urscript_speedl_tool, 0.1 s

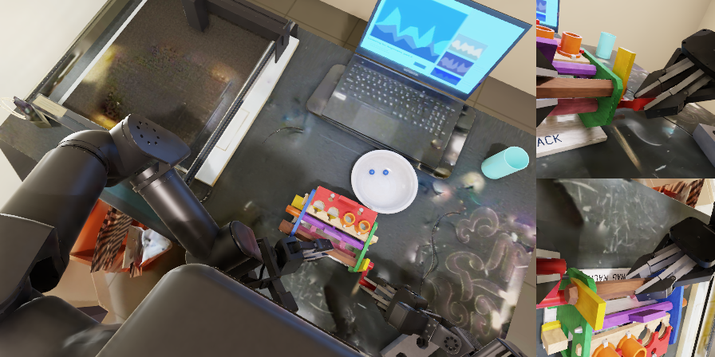R 238 813 -28, -55 69 48, 46 -23 86, 15. L 134 808 57, 92 34 20, -23 87 -43, 20. Camera 899, 0 96 28, 100 0 0

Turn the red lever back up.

speedl(in_tool([0.019, 0.029, -0.018, 0.49, -0.01, 0.50]), a=5) # right
rq_move(255) # right
speedl(in_tool([0.000, 0.000, 0.000, 0.00, 0.00, 0.00]), a=5) # left
rq_move(255) # left
